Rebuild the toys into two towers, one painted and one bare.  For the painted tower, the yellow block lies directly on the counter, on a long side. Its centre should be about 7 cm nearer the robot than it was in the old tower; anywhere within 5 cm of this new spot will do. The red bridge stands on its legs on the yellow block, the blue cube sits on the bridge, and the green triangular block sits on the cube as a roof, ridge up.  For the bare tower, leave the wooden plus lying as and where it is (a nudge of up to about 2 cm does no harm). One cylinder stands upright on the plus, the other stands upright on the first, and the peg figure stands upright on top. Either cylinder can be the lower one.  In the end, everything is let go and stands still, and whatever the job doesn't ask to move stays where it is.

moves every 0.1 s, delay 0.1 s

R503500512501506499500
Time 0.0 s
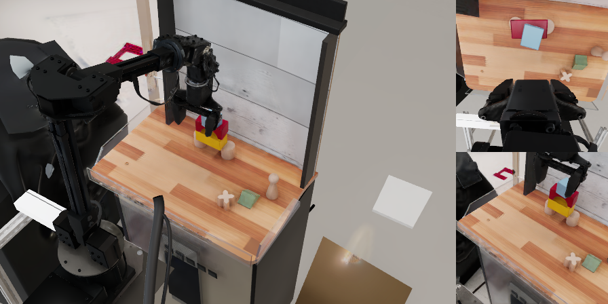C548 R488678427493600498411495545056

R505503522500510498500
R504503517500506499500
R504506513498505499500
R505505515498508498500
R504505514498507498500
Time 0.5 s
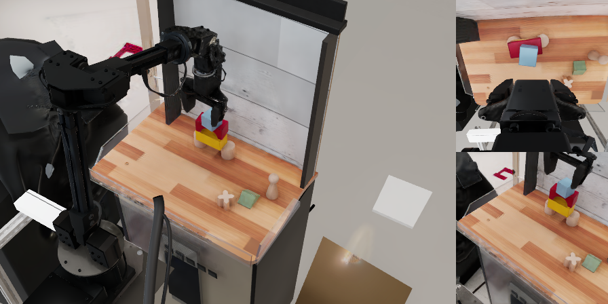C548 R492677434496600501419496559056

R502506511497505498500
R502507509497504499500
R501507508498503499500
R501506506498503499500
R501506505498502499500
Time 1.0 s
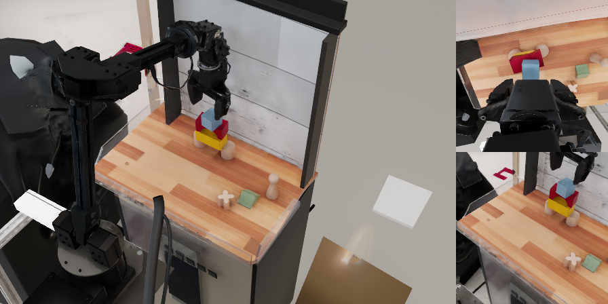C548 R494679439497600501426497568056

R501507505499502498500
R501508505500501497500
R500506504
R499505502
R498504502
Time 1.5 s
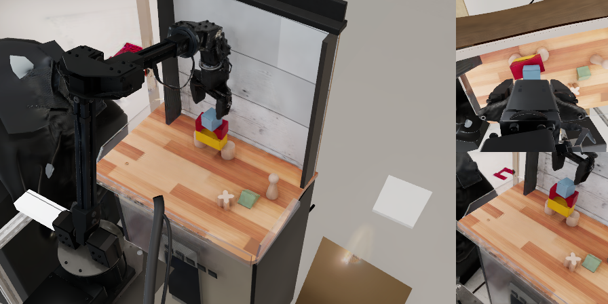C548 R495680441498600501429498570056

R498503502
R499503501
R500502501
hold
hold
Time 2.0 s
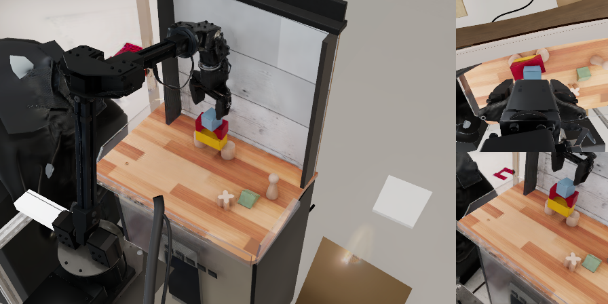C548 R494681441499600500428499570056

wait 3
R501507498500501501500
R501513498
R500515496499502501500
R500514495499503502500
R500511496
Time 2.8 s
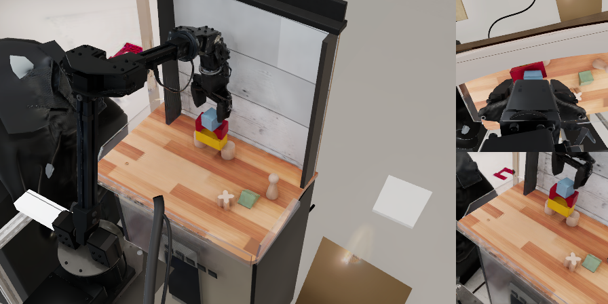C548 R495684442501600502429499570056

R500509497
R500509496
R500509496499502502500
R500509496
R501507497
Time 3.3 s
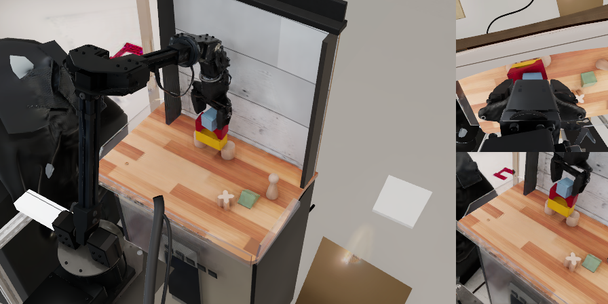C548 R495688442500600501429499570056

R500504497
R500502497
R501501497
R501501497
R501502496
R501501498
hold
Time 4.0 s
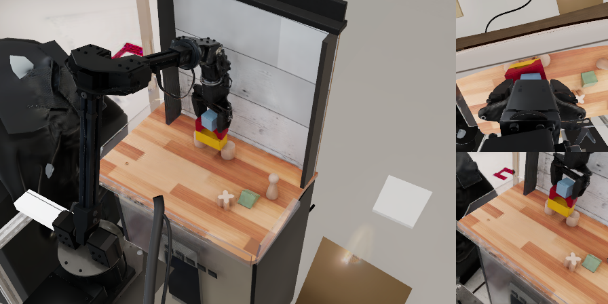C548 R495689441500600500429500571056

hold
hold
R500500500500500500463
R500500500500500500463
R499500500500500500478
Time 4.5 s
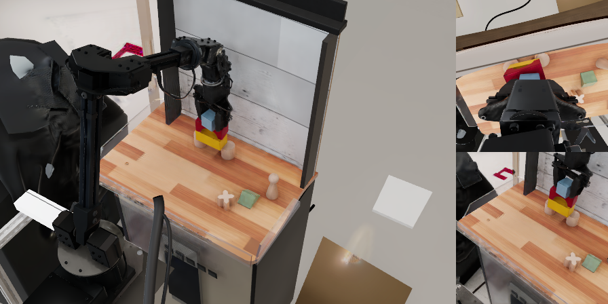C548 R495689441500600500429500571035

R500500500500500500492
R500500500500500500492
R499500500500500500492
R500488501
R501474502502500500490
R502477500501502500490
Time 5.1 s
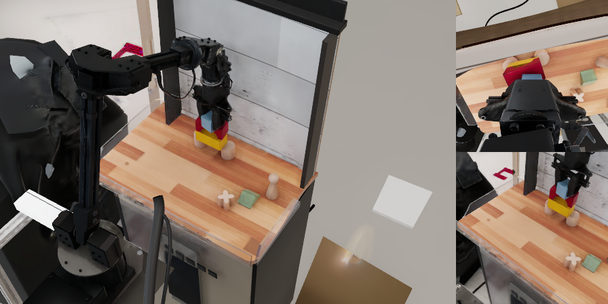C548 R495688440498600498430500571028

R504481500502503499490
R506491494501508500490
R508495489499513500490
R512498486500516500490
R515501487501517499490
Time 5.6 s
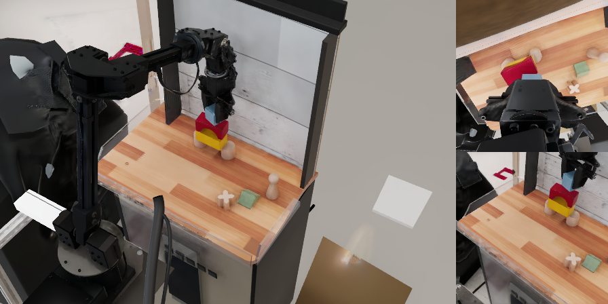C548 R498683438499600500440499580028

R516503486501519499490
R515504486501518499490
R514510487500518500490
R512516487499518501490
R510518489499518501490
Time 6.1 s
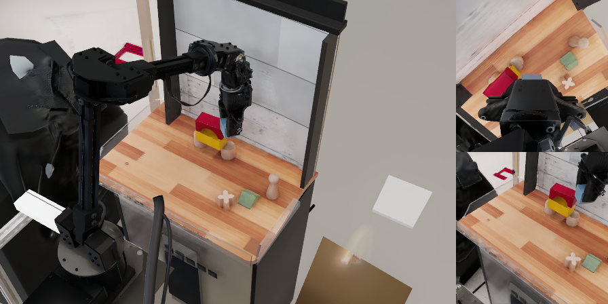C548 R504686431500600501470499595028

R508518491499518500490
R506519493499518500490
R505520495499518500490
R503520496499518500490
R502521496499518500490
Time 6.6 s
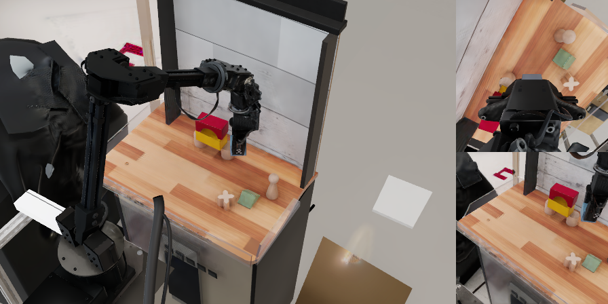C548 R508695428500600501505499600028

R501521497499517500490
R500520498499516500490
R500512499500510500490
R500510500500508500490
R500511500500510500490
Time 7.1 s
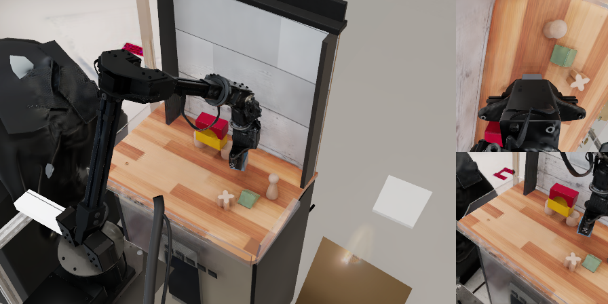C548 R508704427500600500531500595028

R500512499500509500490
R500509500500507500490
R500507500500503500490
R500508500
R500508500
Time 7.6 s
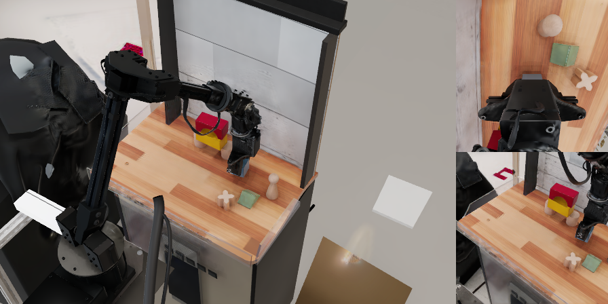C548 R508708427501600500542499591028

R500508500
R499506500
R499503500
hold
hold
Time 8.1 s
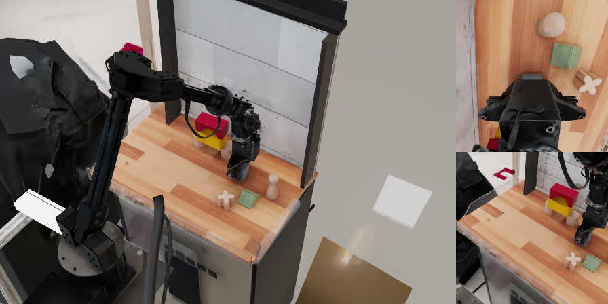C548 R508711427501600500542500591028

hold
R500500500500501501529
R501500500500501500529
R502484502501500500519
R503469504
R500455505
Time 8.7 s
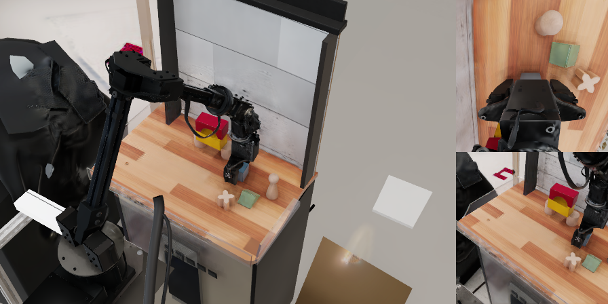C548 R507709426498600499543502590055

R497445509503500498500
R494450511502499497500
R492457513500498497500
R484471520499498497500
R480482525
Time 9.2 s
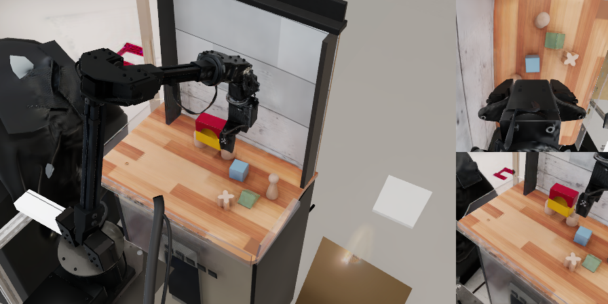C548 R505688430499600501546500589055

R485491517500497499500
R487498514
R487502513
R486502514499498499500
R487503513
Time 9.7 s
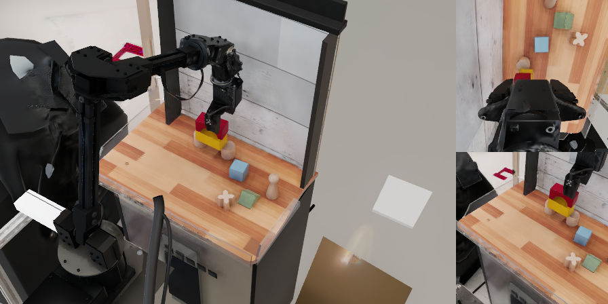C548 R498685438500600501546499589055

R490502511499499499500
R493501508
R495501507
R495503505499498500500
R495504504
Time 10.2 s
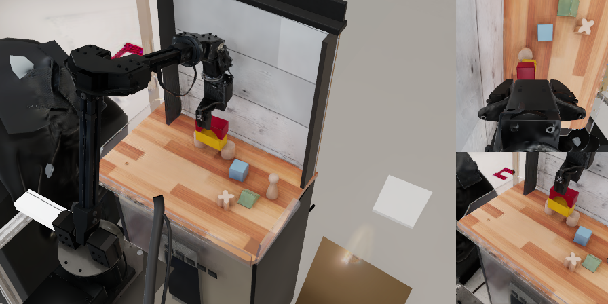C548 R494687441499600500546500589055

R495505504500499500500
R495504504
R497502503
R498500502
R498500501
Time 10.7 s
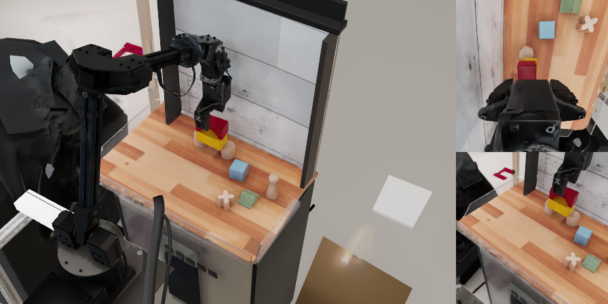C548 R493689442499600500545500589055

R498500501
R499499502
R499499502
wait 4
R500501502500501500500
R501500504501502500500
R501503501
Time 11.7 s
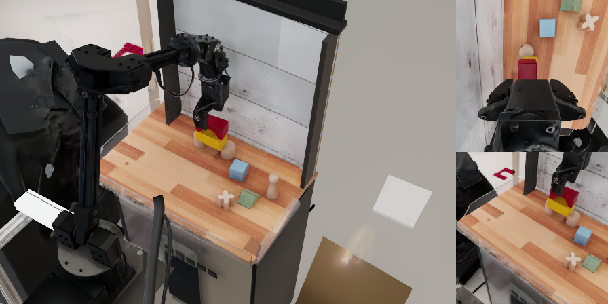C548 R493689443499600500546500589055

R500505499
R500510498
R500512499
R500513498
R500511499
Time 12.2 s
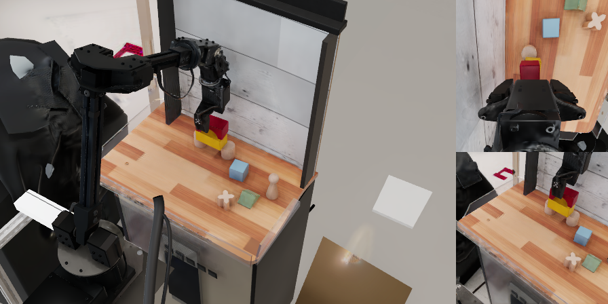C548 R493692443501600502546498589055

R500510499
R500509499
R500509499
R500509499
R499507498
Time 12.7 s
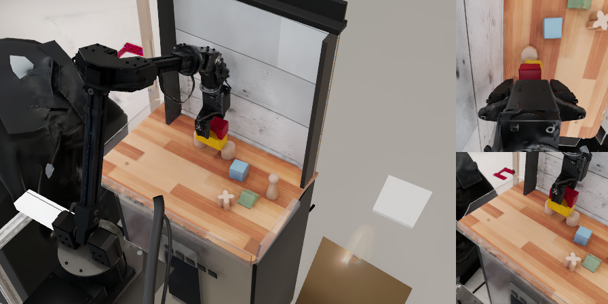C548 R493696443501600502546498589055

R500503499
R500501499
hold
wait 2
R500501500499501500464
R500501500499501500464
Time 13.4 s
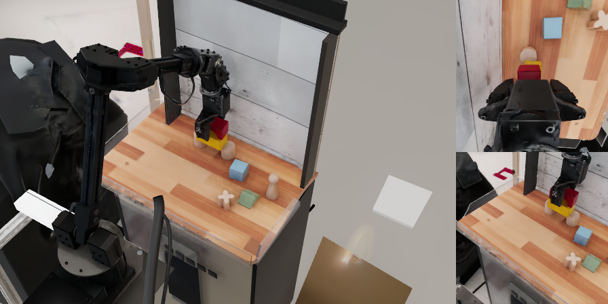C548 R493697443501600501546499589049

R500501500500500500478
R500499500500500500491
R500500500500500500491
R500500500500500500491
R500487501
R501474503502500500490
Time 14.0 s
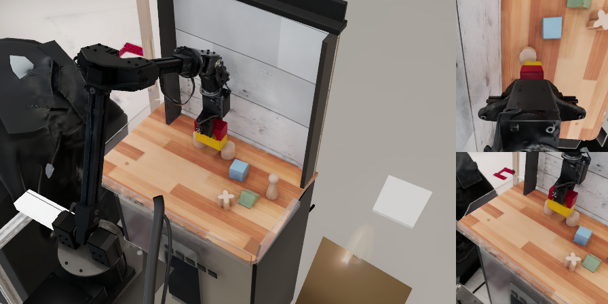C548 R493697443500600500547500588029

R497475503
R495477504
R482482504500501500490
R469486504499503500490
R473489504
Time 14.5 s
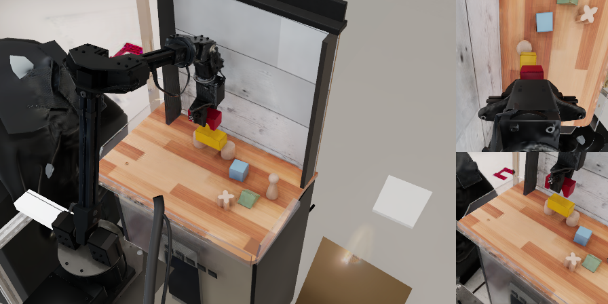C548 R489689444500600500550500587029

R474493506
R473497507501501500490
R474507506
R478517504499500500490
R485527502499502500490
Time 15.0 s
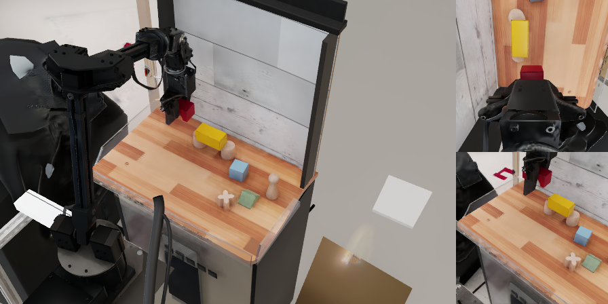C548 R475688447500600501551499586029

R490533501
R494525499
R497521499499502500490
R499521500
R498521499
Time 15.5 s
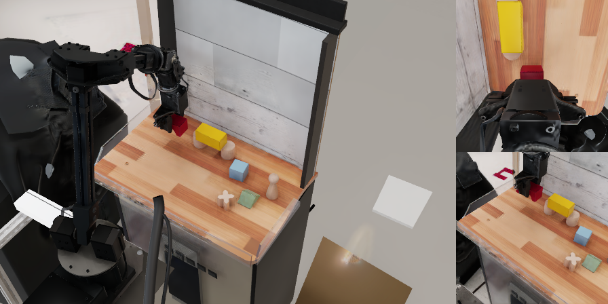C548 R473700448501600502553498585029

R499518498499502501490
R499514499
R499512500
R499507500
R499506500
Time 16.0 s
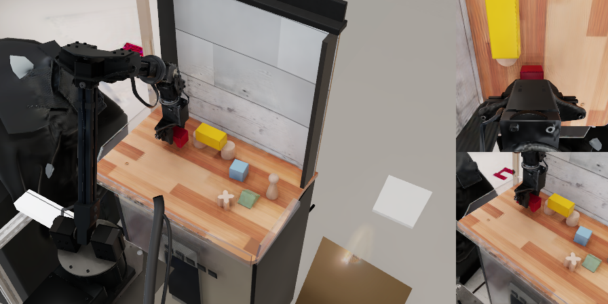C548 R473708448501600501553499585029

R499507500
R499508499
R499508499
R499506500
R499503500
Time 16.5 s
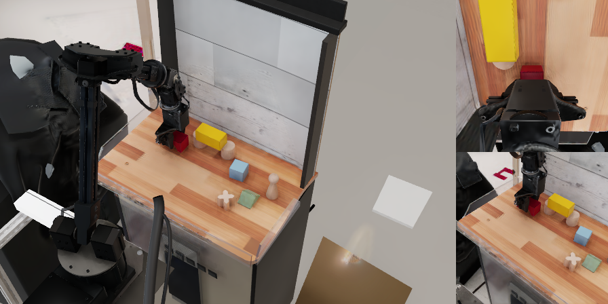C548 R473711447501600501554499584029

hold
hold
hold
hold
hold
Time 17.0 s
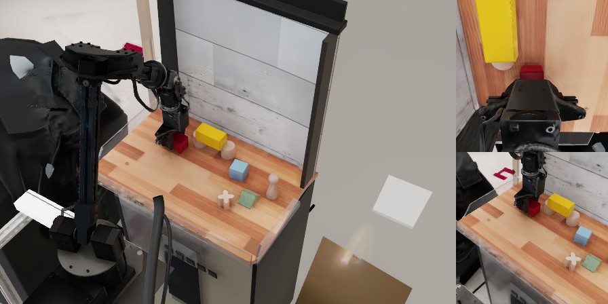C548 R473711448500600501554499584029

R499500500500501500528
R499500500500501500528
R500484503501500500518
R500469505
R508460502501500499500
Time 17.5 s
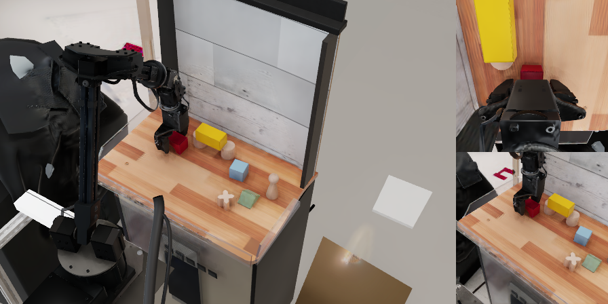C548 R472709447500600499554501584055

R517457500502499498500
R528467496
R535478494
R529488493
R525496494
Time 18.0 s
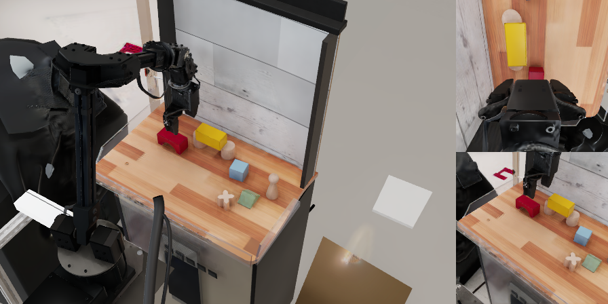C548 R479695446499600501554500584055

R523501494
R522502494
R520502494
R517502495498501499500
R514501496
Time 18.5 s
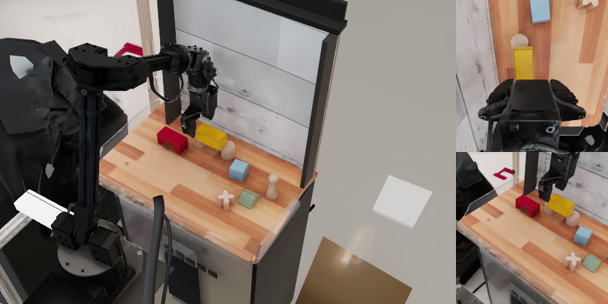C548 R488695444499600501555499584055

R513501497
R510503496
R509505495
R507506495
R507505496
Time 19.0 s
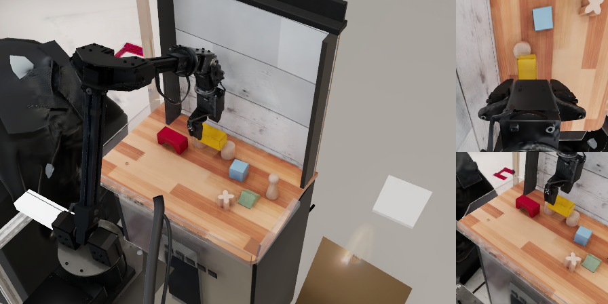C548 R491697443499600501556499583055

R506502497
R505500498
R505500498
R505500498
R505500498
R504500498
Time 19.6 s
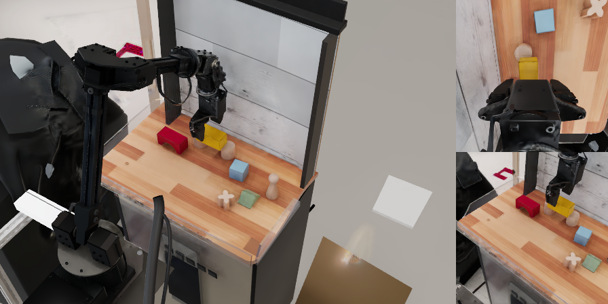C548 R492697443500600501556499583055

R502500499
hold
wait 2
R500506500
R500511500
R499513500
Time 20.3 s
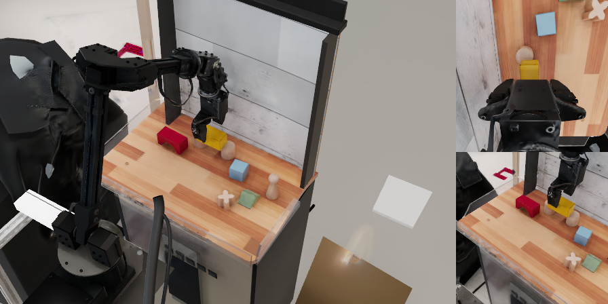C548 R492698443501600501555498583055

R498511498
R498509499500500501500
R499508500
R499509499
R498509499
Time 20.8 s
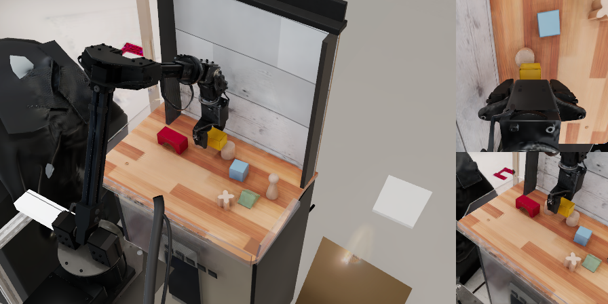C548 R493703443501600501555498584055

R497506499
R498503500
R499501500
R498501500
R498501500
hold
R499501500500501501463
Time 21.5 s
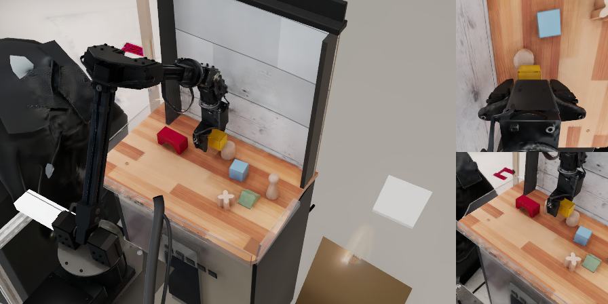C548 R493705443501600501555499584055

R499501500500501501463
R499500500500500501477
R500499500500500500491
R500500500500500500491
R499500500500500501491
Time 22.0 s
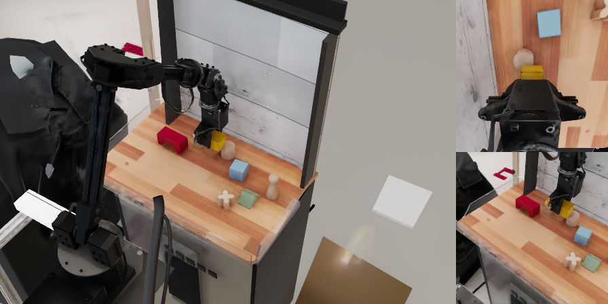C548 R493705443501600501555499584028

R500487502
R501474503501500500490
R498477498
R497480496502500500490
R487487485501499500490
R479491477502498499490
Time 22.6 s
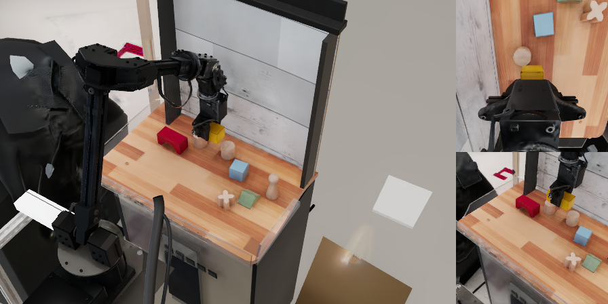C548 R491698441500600500554500584028

R483492485
R487500487502500499490
R484510484501502499490
R486518485
R492518494
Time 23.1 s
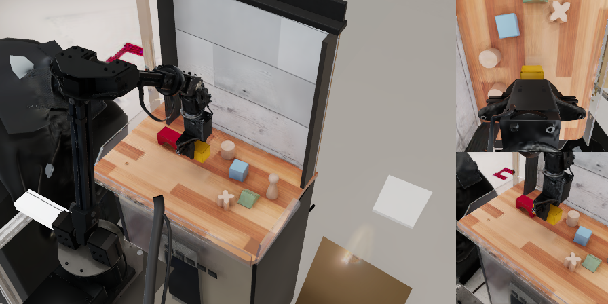C548 R485701430501600501555499584028

R495517497499500501490
R495516498
R495514499
R495510499
R496506500
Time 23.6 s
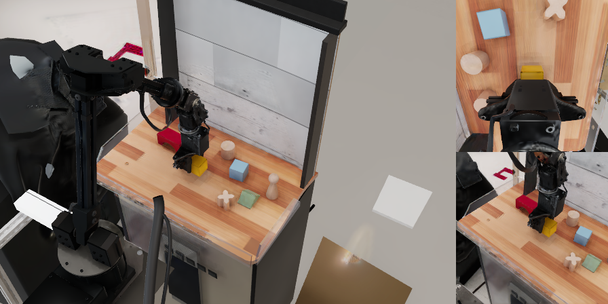C548 R483708428501600500556499583028

R497505501
R497506501
R497507502
R497508502
R498506501
